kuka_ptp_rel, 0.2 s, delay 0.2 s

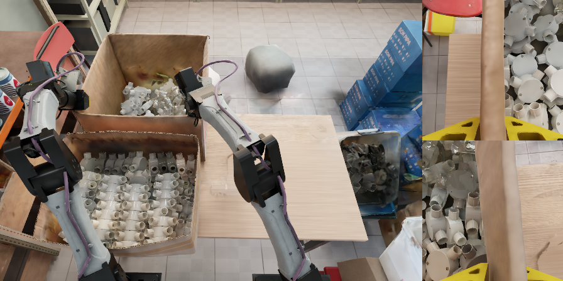R joints 30 144 133 -48 20 29, 550 23 309, 59 -6 -80, -8 -100 1, 12. L joints 25 142 130 -44 15 20, 570 452 315, 60 0 -80, 1 -100 1, 12. Camera -15 -10 993, 53 0 -85, 1 -100 0

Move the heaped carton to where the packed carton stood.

R: PTP_REL {A1 0.05, A2 0.00, A3 1.08, A4 -0.19, A5 0.75, A6 -0.06}
R: GRIP(0.0)
L: PTP_REL {A1 -0.02, A2 -0.96, A3 0.02, A4 0.89, A5 0.79, A6 -0.46}
L: GRIP(0.0)
